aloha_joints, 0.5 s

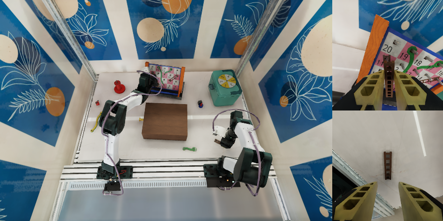R joints -14 69 37 -58 0 -74, 157 -347 55, -1 -1 -100, 86 -51 0, 40. L joints -22 122 85 18 -8 -29, 580 91 167, 92 -22 -34, -6 -90 42, 17. Camera -146 7 973, 50 0 -87, -2 -100 -1
[-0.384, 2.132, 1.477, 0.318, -0.141, -0.505, 0.18, -0.250, 1.202, 0.650, -1.014, 0.007, -1.299, 0.43]

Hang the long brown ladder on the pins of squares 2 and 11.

[-0.370, 2.146, 1.490, 0.318, -0.126, -0.505, 0.00, -0.250, 1.202, 0.650, -1.014, 0.007, -1.299, 0.43]
